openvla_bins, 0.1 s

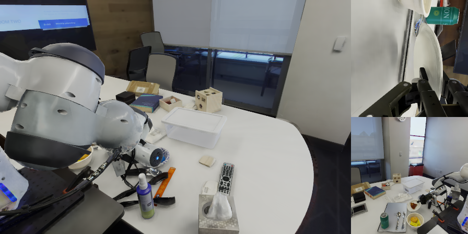R -296 135 964, -67 -4 74, -24 -93 -27, 21. Camera 659, -3 -88 -48

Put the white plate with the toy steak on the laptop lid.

128 128 128 128 128 128 60
